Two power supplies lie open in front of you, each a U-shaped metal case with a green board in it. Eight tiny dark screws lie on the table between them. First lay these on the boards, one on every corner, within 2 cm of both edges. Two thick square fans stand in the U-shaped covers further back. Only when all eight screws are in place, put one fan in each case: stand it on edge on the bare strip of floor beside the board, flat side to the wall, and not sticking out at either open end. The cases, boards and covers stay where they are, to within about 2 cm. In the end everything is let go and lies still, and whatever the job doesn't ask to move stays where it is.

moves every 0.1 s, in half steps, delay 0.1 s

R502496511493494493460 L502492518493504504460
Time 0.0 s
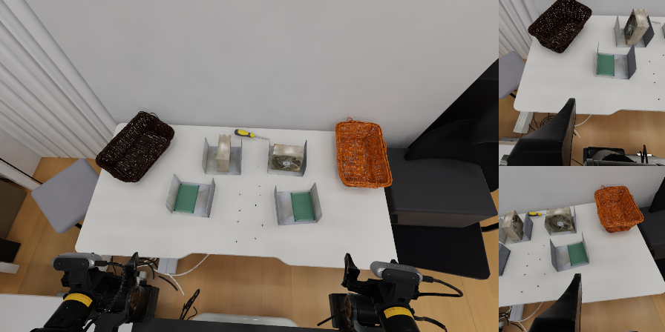C563 R569667269506559580599507488100 L416671273499567574600502499100

R503490524486488485460 L503482538486510511460
R505486535482482478460 L506476562479514515460
R506482543481478474464 L506470578480518517465
R506484548483476473477 L507478587480518517478
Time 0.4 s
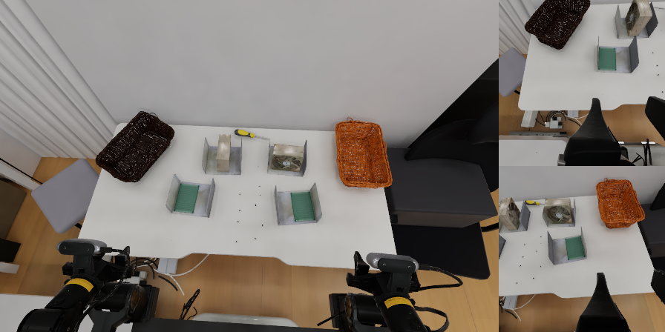C563 R569666273505567574600498495038 L416669280498576565599508492038

R507486550481476474492 L507486590480518517492
R508490551482476476500 L508498589481520514500
R509492553484476477500 L513504589482522513500
R509498556484476477500 L521512586484526512500
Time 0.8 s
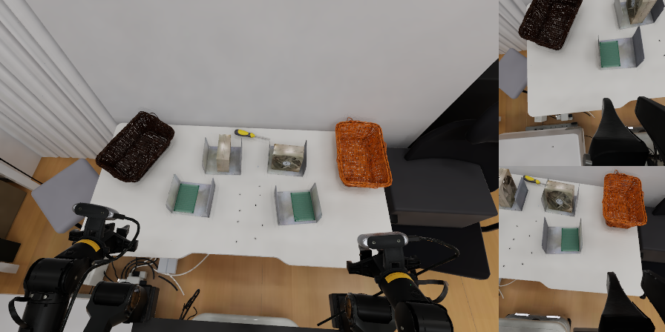C563 R570666280505575566599486509030 L417669293497584554597516480030

R510502557484474477500 L530518583485526510500
R508506559482474478500 L540524576486530508500
R508510559483472480500 L547528572486534508500
R502514560483472484500 L552532564488536507500
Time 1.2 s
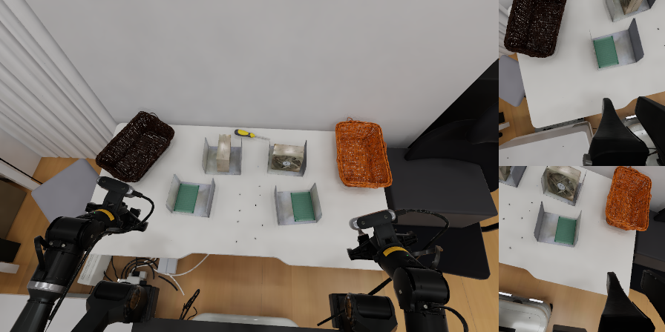C563 R572667288505582557594476526030 L422673304501589545592517464030

R499516559485468483500 L559534557488536507500
R495520557486470485500 L564538550490536506500
R494522555486468485500 L569538547490536506500
R489526554486468485500 L569542539490536506500
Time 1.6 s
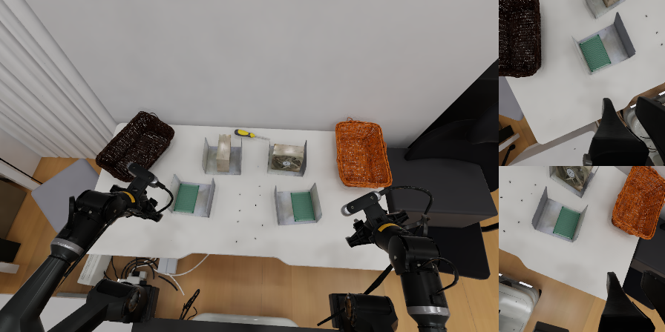C563 R571671296503587548586473543030 L431681312505593535582517445030

R488528552487466487500 L572542536492534505500
R487532551487466487500 L571546531492534505500
R487534551487464487500 L571548527492534505500
R481538549486466490500 L572550521493534504500
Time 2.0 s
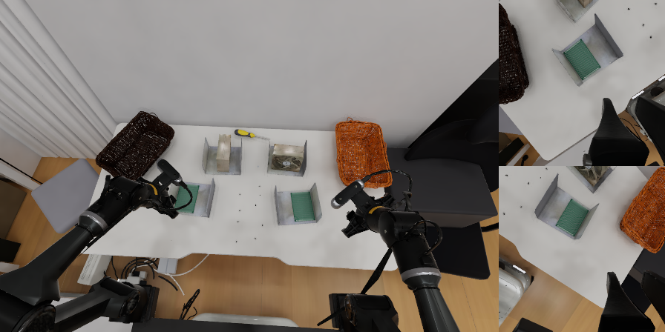C563 R569677303501592540574473561030 L441688316507596528569516429030

R480540548486466490500 L572552517493532504500
R481544545486466490500 L573552511493532504500
R480546543488464489500 L574554508493530504500
R479550542488464489500 L570556503493530504500
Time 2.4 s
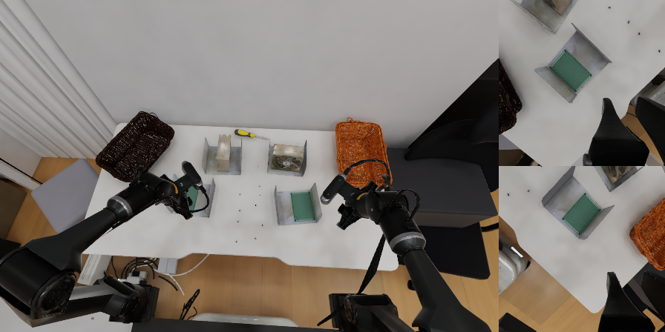C563 R566685309499595530560476576030 L452697317508597522555514417030

R479552539489464490500 L570558499493530504500
R478552537488464491500 L568558495493530504500
R479554534488464491500 L567560491493530504500
R477556531489466493500 L565560488494530506500
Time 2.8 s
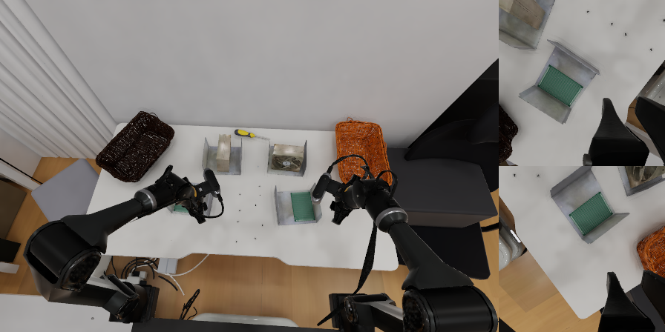C563 R563694314499598522543481588030 L461707316508599515540511409030

R476558526489466493500 L565562483494530506500
R477560524489466493500 L561562481493528504500
R476560522489466493500 L559562477493528504500
R477562519490468495500 L554564473494530506500
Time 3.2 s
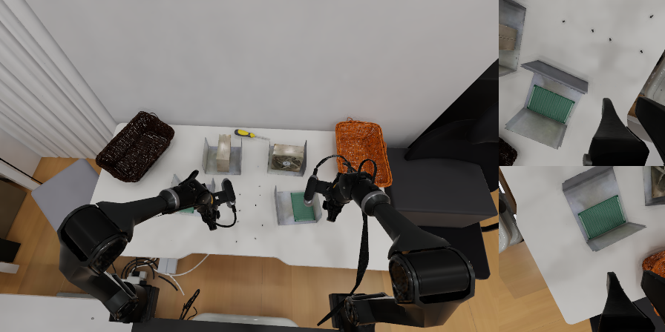C563 R559704317498599514526487596030 L470717313506599510524508403030

R477562516490468495500 L555564471494528506500
R481554514492472495500 L552566466494528506500
R483544511493476497500 L549566465494528506500
R486538508495478496500 L542558469495524503500
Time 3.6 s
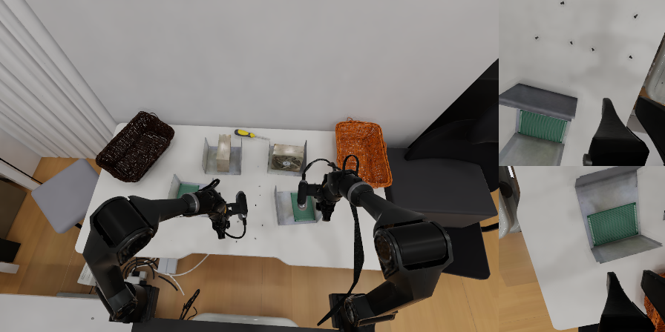C563 R556713319499600508512493599030 L477727307503600504510504401030

R488536507495480496500 L535550473497522502500
R489536505493482497500 L529542475497518502500
R489536505493482497500 L527538476497516502500
R493526504496486498500 L520528483498510501500
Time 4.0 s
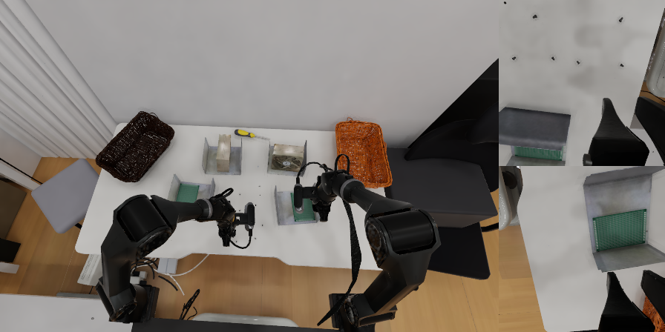C563 R554719319500600504502496600030 L481734303501600502498502400030

R493522504497488499500 L517526485498510501500
R493522504499488498500 L517524485498508501500
R493522504499488498500 L516524483498510501500
R493518504497490499500 L513520487498508501500
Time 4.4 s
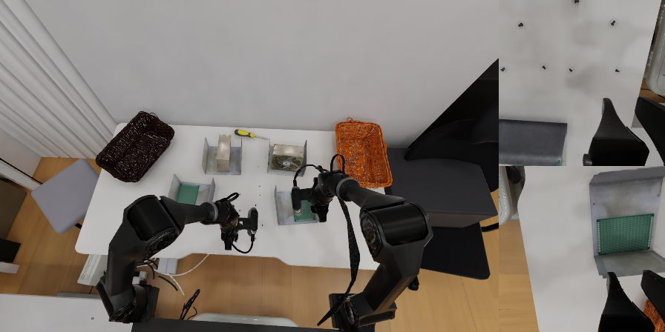C563 R553722319500600502497498600030 L483737301500600501494501400030

R495516503497490499500 L514518489500506500500
R495514503497492499500 L513518490500506500500
R496516500497492499500 L513520487498506501500
R494516501497492499500 L513520487498508501500
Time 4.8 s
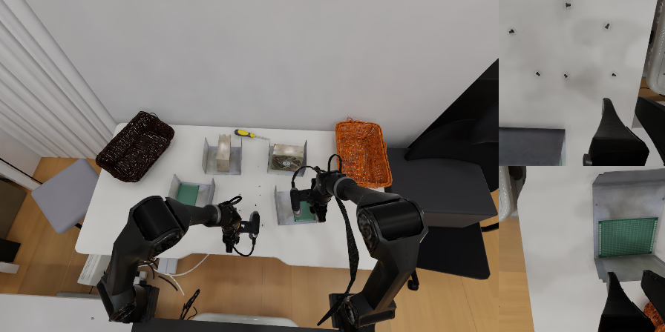C563 R553724319500600501494499600030 L484739299500600500492500400030

R494514501499494498500 L511516488498506501500
R494510501 L509512492
R497508502 L507508496
R499506503 L507508496
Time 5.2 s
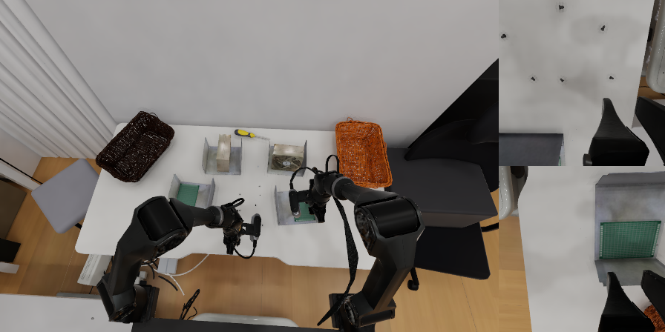C563 R552725319500600500492500600030 L484741298499600500490500401030

R500506500 L507508496
R500506500 L507508496
R500506500 L505504497
R500504500 L503502498
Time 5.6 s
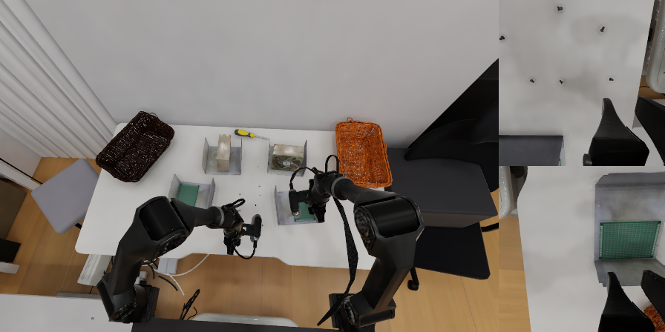C563 R552725319500600500491500600030 L485741298499600500489500401030

hold
hold
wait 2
L502514499
L502530499
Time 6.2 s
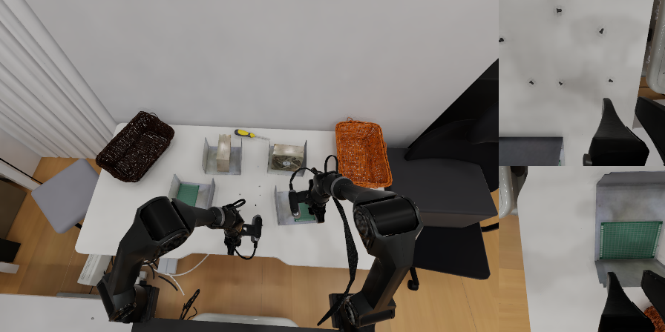C563 R552726319501600500491500600030 L485742298500600500489500401030

L502540499
L502542499
L503538501
L503534501
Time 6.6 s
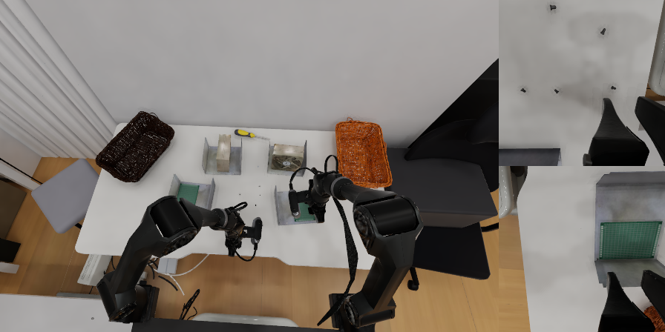C563 R552726319501600500491500600030 L485749297499600499489499401030

L501526502
L501522502
L499518503
L498518501
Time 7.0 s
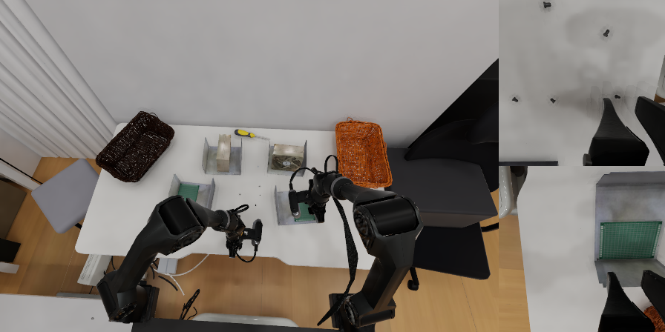C563 R552726319501600500491500600030 L486753297500600499489499401030

L498514501
L499514503
L499516503
L499512503
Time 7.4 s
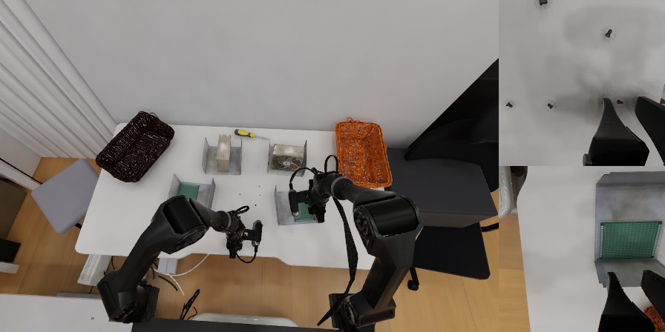C563 R552726319501600500491500600030 L486756297500600499489499401030

L497506502
hold
L498502504
L497502502
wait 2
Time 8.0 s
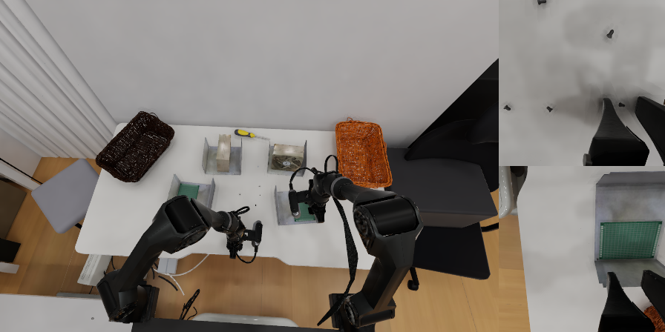C563 R552726319501600500491500600030 L486756297500600499489499401030

hold
L498502501500500500470
L498502501500500500470
L497502499500500500485
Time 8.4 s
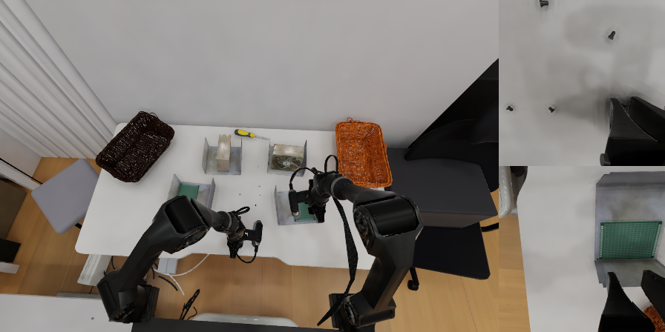C563 R552726319501600500491500600030 L486756297500600500488500401005

L497502499
hold
L497502499
hold
L497502499
R482498497 L482484509
R464496492 L467466516499500503496
R445496487 L455448523
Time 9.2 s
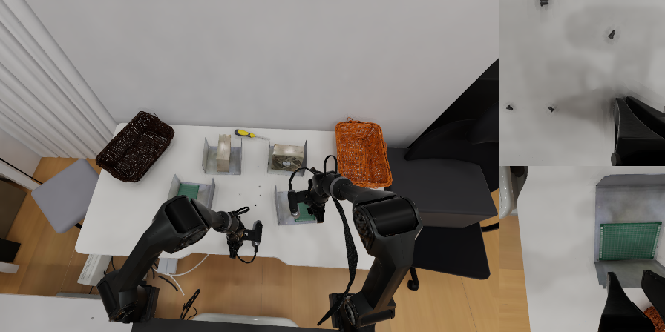C563 R549725319501600501491500600030 L484756298500600500489500401005

R435496486498502501500 L454432531
R429498488 L449428532
R429502485 L444428530
R432510481 L441430530
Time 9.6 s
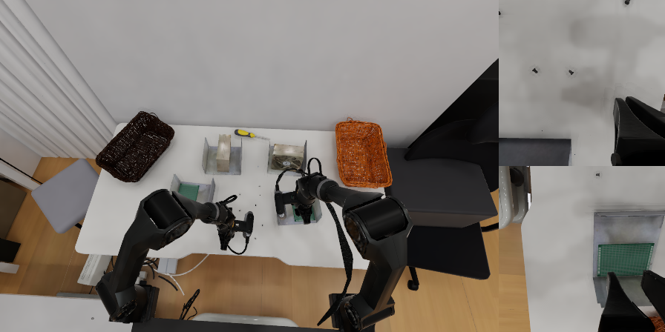C563 R537725318499600502491498600030 L476746305501600501489501401005

R433514480 L441432530
R435520482 L438438529
R436524484 L438440529
R441534485496504498500 L434446530
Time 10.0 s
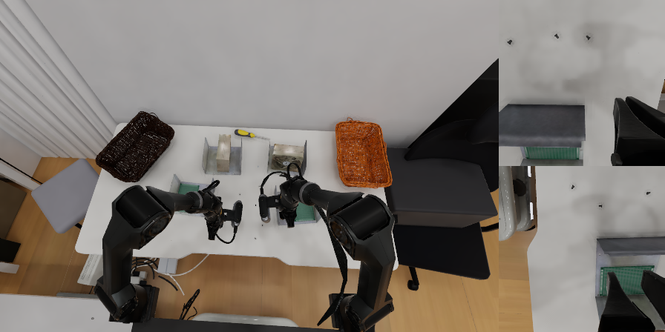C563 R525728316500600502491498600030 L467737311500600501489501401005

R444540485 L433452532
R450548488 L430466534
R454552491 L428476535
R461558494 L432498538
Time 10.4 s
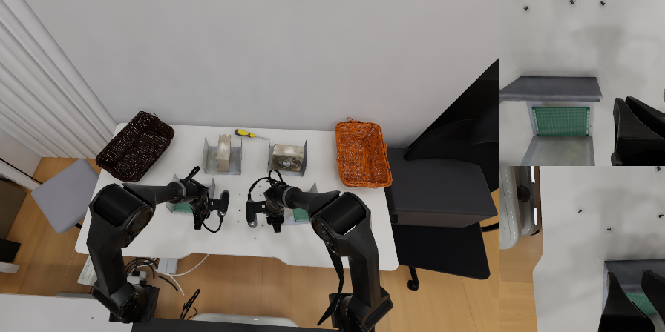C563 R517736313502600499492501600030 L456733318500600501489501401005

R467560497 L437514539
R477552498 L449534536
R483544499 L458552531
R487538501 L471552525
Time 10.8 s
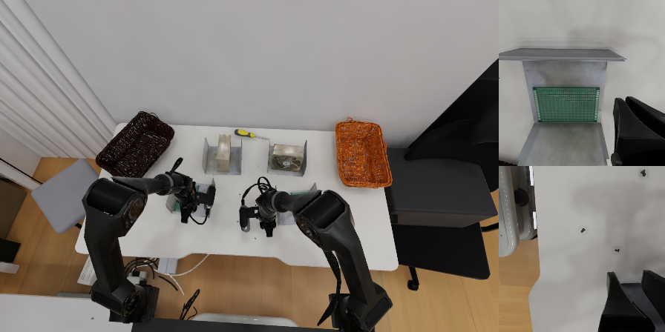C563 R513746312502600499493501600030 L445738323499600498489498401005

R489536502 L480548522
R492536503 L488540519
R494534501 L493536516
R496524500 L497520511
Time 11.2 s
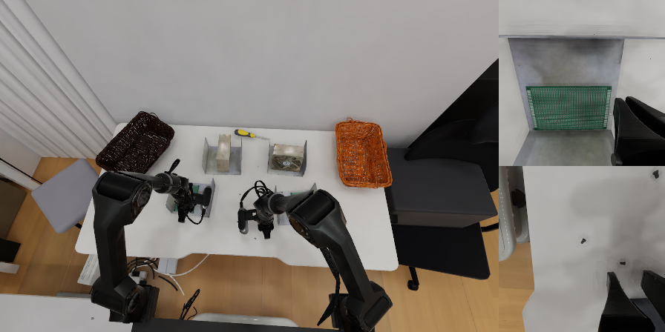C563 R512752312502600499493501600030 L442747325499600498488498401005

R496518500 L498518508
R497516502 L498518508
R497514502 L499518510
R498512501 L499512510
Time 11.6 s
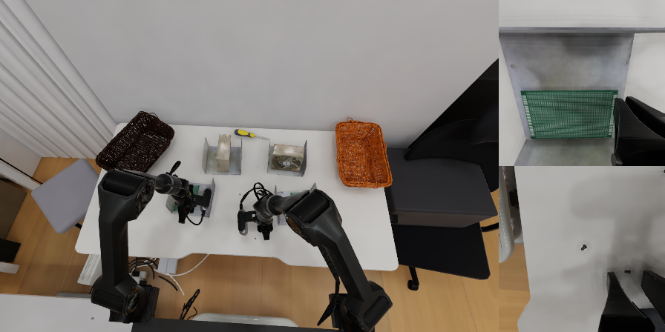C563 R511755312502600499493501600030 L441751326500600499488498401005

R498510501 L501510509
R498508501 L500510507
R498508501 L500510507
R498510501 L500510507
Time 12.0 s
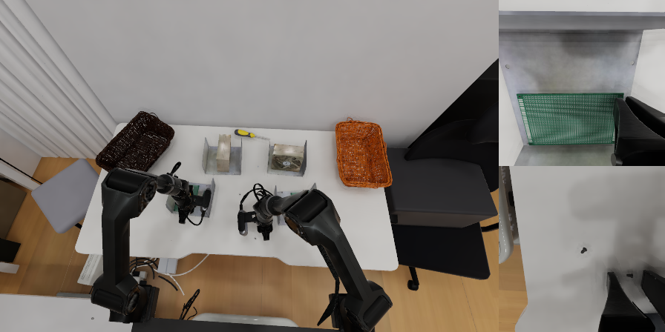C563 R511756312502600499493501600030 L440754326500600499488499401005

R498510501 L500506507
R500508500 L501500506
R500508500 L503496505
R501508497 L503496505
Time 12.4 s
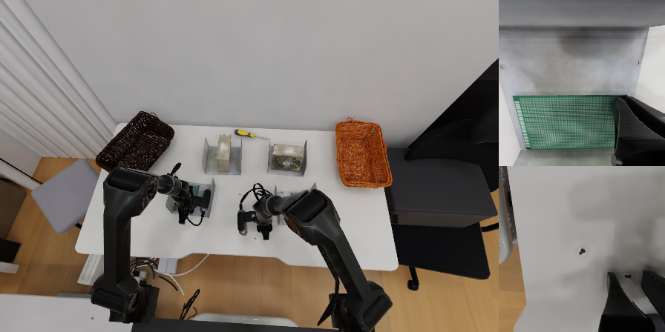C563 R511756312501600500493500600030 L440755326500600499488499401005

R501508497 L503496505
R501508497 L503496505
R502508499 L503496505
R502508499 L501496502
R501508497
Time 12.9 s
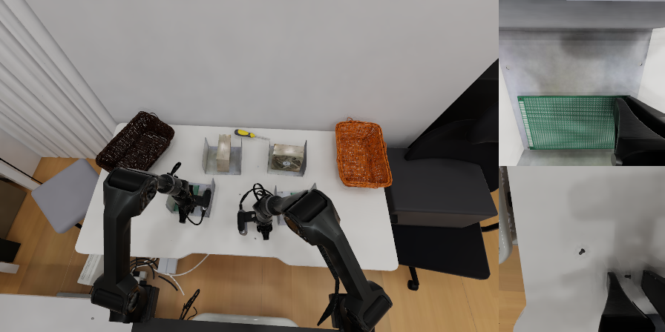C563 R511756312501600500493500600030 L440755328500600500488500401005

R501508497
R502508499
R502508499
R502508499
R499508498
R501508497499500503470 L502498499501500502526
R502508499499500503470 L502498499501500502526
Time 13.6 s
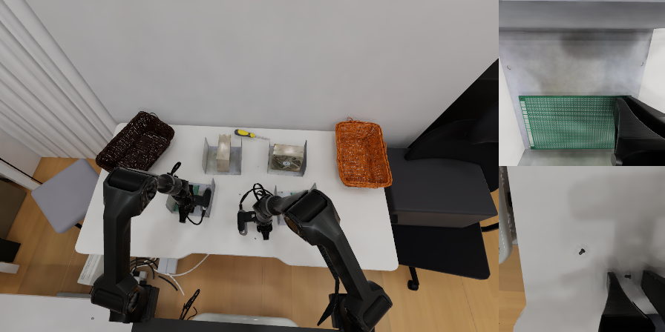C563 R511756312501600500492500600015 L440755328500600500488500401013

R502508499498500501485 L499498498501500502517
R506502499
R505502497
R505502497
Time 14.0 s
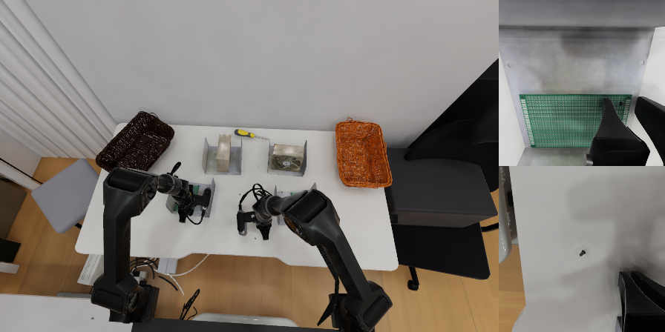C563 R510756312501600500491500600004 L440755328500600500489500401029

R505502497
R505502497 L505480497
R503502498 L511458498
R507482496 L518436503499504498500
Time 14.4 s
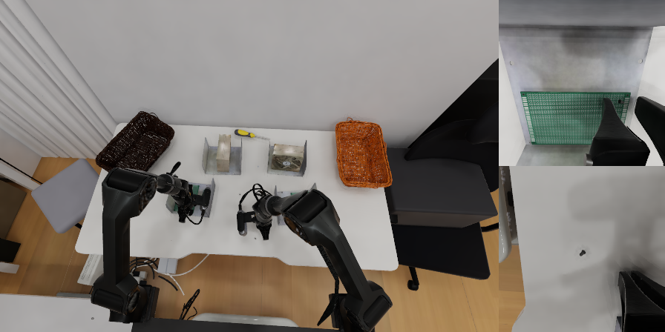C563 R510756312501600500491500600004 L440752328500600501489501401029

R508462495 L524426501497508499500
R511438495 L530424503496512500500
R512416500 L538422507498516501500
R517406504 L546426514500518500500
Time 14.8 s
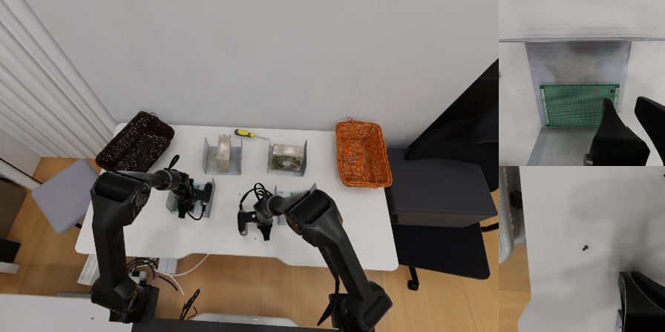C563 R511751312500600500491500600004 L444739329500600500485500401029

R523406502 L551430518500520500500
R534412502 L560444521500522500500
R542414502 L569456523500522500500
R552422503 L577476525500524500500
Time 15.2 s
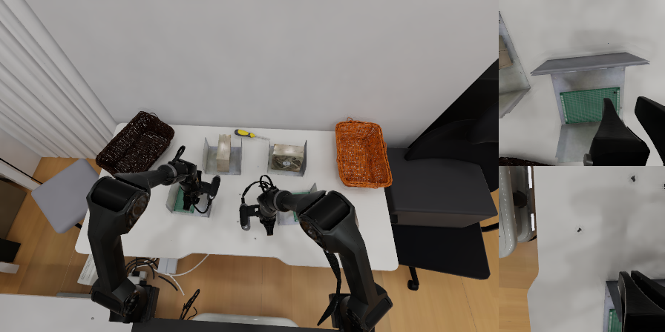C563 R514738314500600501492499600004 L453729333500600501475501403029

R559430503 L582492526500524500500
R570448506 L579516524498522501500
R576464509499502498496 L576532521497522502500
R578488508 L571544519497520502500
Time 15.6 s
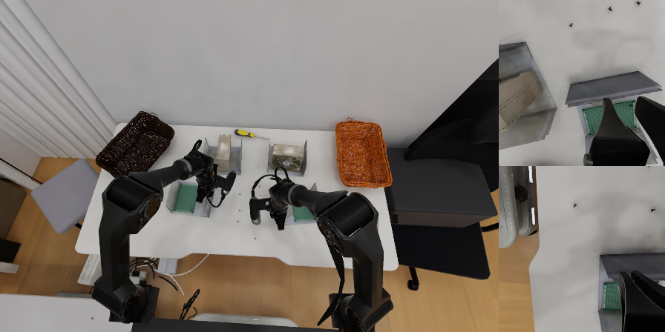C563 R524731316500600501492499600004 L466729338501600502464502407029

R575506507 L569550520497520502500
R566524508 L565554518498516501500
R557536512 L563558517498512501500
R546546506 L556558515498508501500
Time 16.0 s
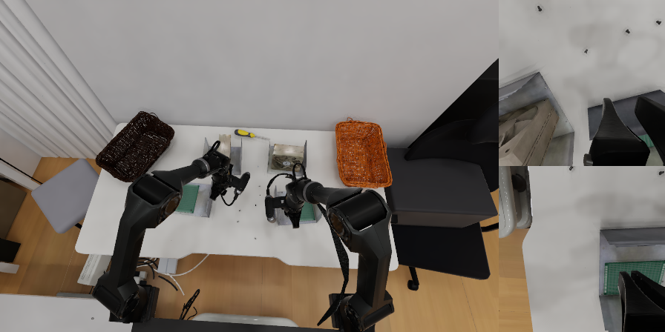C563 R536735317500600500493500600004 L477737342501600501457502410029

R540552503 L551558513
R530544503 L539552509
R523538502 L532546506
R517532501 L528542504
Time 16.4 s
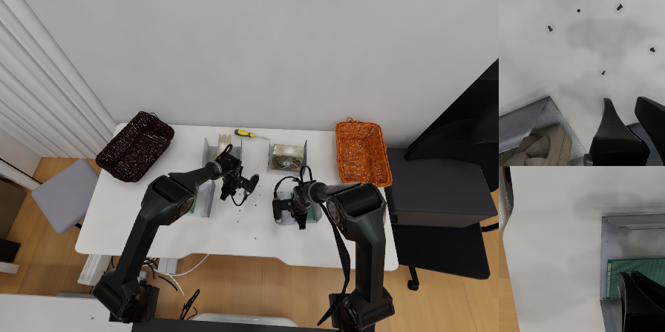C563 R541744318500600500493500600004 L483746344500600501455501411029

R515530502 L526542505
R512518500 L519530500
R510514501 L513526499
R507512503 L513524499
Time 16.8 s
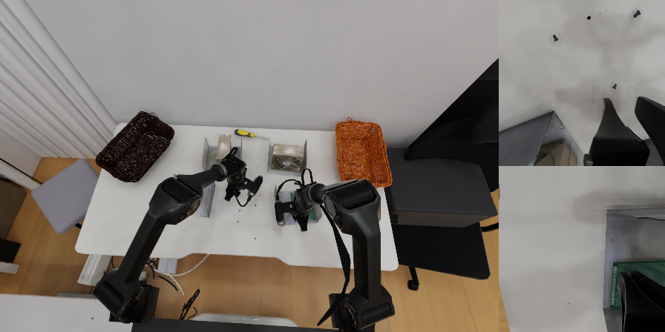C563 R543749318500600499492501600004 L486751345500600501455501411029

R508512502 L513524499
R507508503 L511522498
R506506506 L510518496
R504506507 L508518497
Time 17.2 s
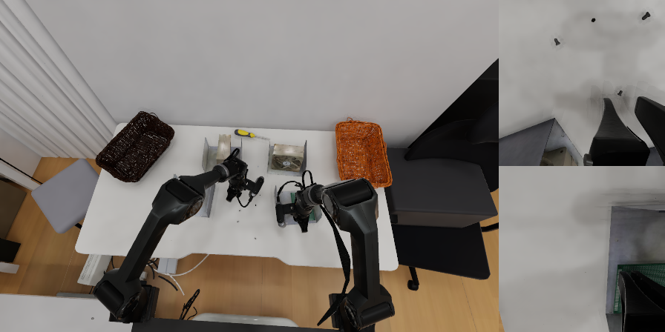C563 R544752317500600499492501600004 L487753346500600501455501411029

R504508507 L508518497
R504506507 L508518497
R503500508 L508514497
R503494508 L507510496
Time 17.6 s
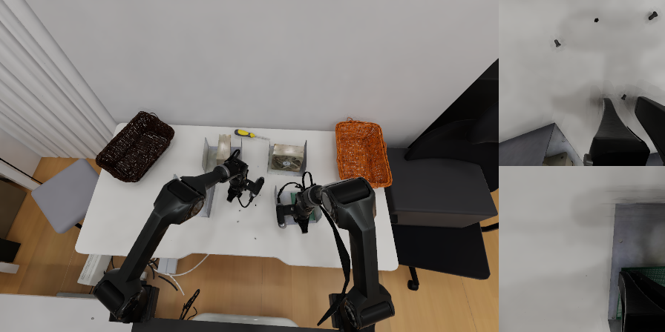C563 R544755317500600499492501600004 L487755346500600501455501411029

R503492508 L507506496
R501492506 L507506496
R501492506 L507506496
R501492506 L504506495
R501492506 L504506495
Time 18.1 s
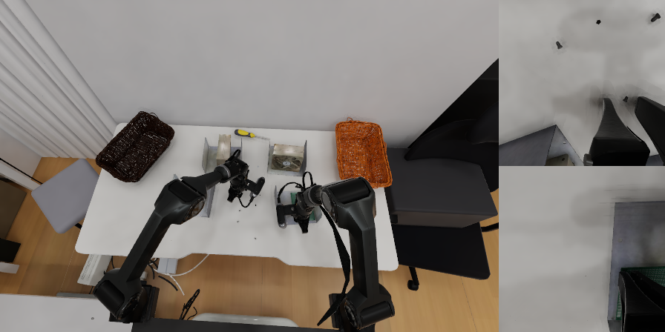C563 R545755318500600499493501600004 L488756346500600501455501411029

R500494504 L502504496
R499494503
R498494504
R498494504
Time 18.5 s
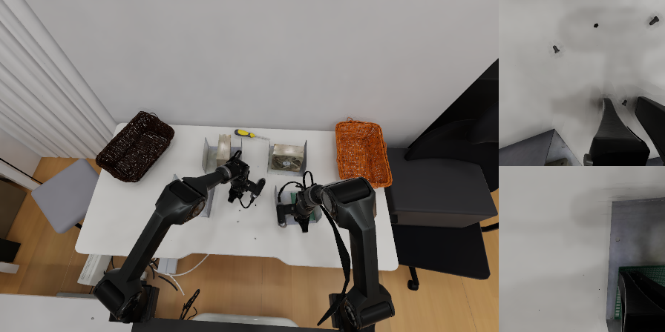C563 R545755318500600500493500600004 L488756345500600500454500411029

R499496503
hold
hold
hold
R499500498499500498526 L500500500502500499470
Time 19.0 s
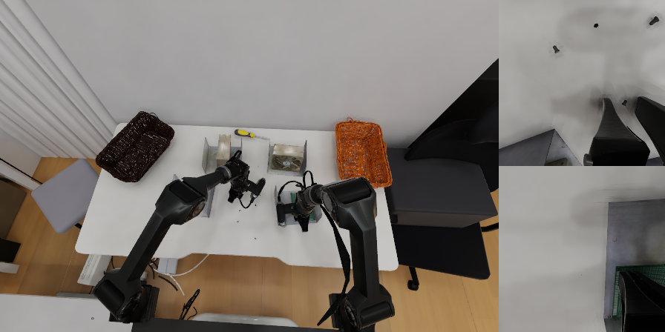C563 R545754319500600500493500600004 L488756345500600500454500411029

R499500498499500498526 L500500500502500499470
R499500498500500500517 L500500500502500499485
hold
hold
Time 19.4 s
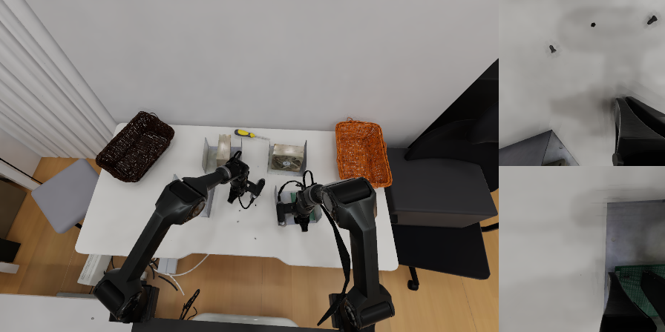C563 R545754319500600500493500600029 L488756345499600500455500411004

hold
hold
R493480493
R485460488
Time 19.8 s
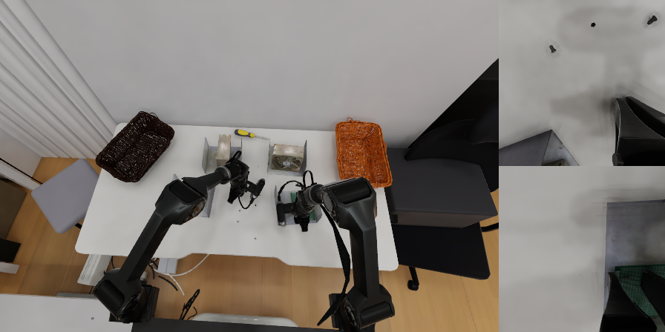C563 R544753319500600501493499600029 L488756345500600500455500411004

R478442483 L493476504
R472436477 L486456504
R470434474 L475436506499496498497
R469434472 L466424509498492497497
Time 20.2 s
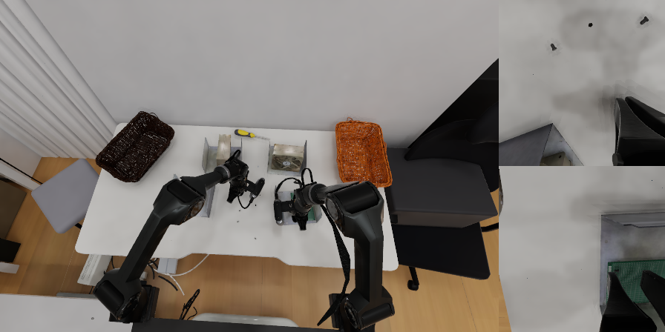C563 R540742318499600502493498600029 L488751345501600501455502411004

R463438471 L454426510497488495497
R459440469 L446428508494486494497
R453448466 L440436506493484493497
R447454465 L437440504492482491497
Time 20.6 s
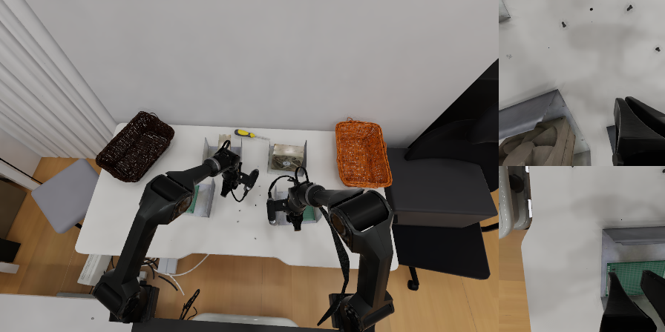C563 R533732314499600502493498600029 L481739347504600501461503408004

R439470463 L430448506494480490497
R433484464496500498500 L427454508494480490497
R432504470 L424466510494480490497
R431520472500502500500 L421474514495480489497
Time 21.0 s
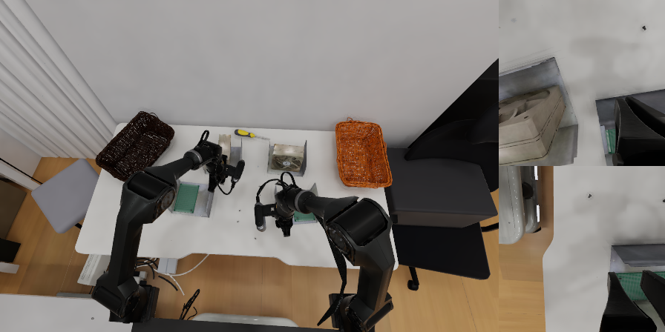C563 R522728308500600500492500600029 L469731348509600500472502404004

R438542473 L419492513495480489497
R444556474 L420506515495480489497
R447564479 L424528514496484490497
R447568483 L431540515498486489497
